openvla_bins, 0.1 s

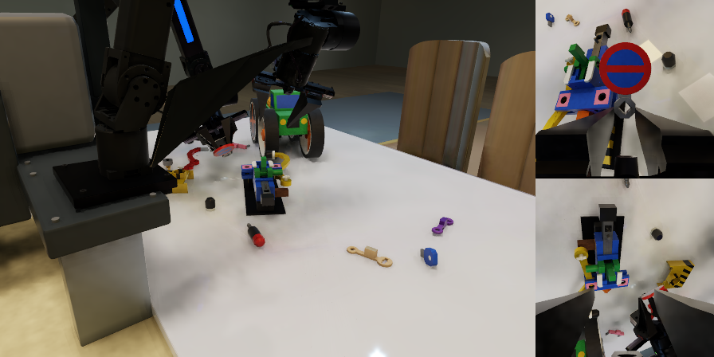R 14 -112 731, -30 71 64, -95 -17 -27, 53. L -102 -67 935, 38 81 -44, -91 41 -3, 21. Camera 383, 0 -93 -37

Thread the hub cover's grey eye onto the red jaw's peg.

126 128 135 133 115 130 182 128 127 127 126 128 127 31
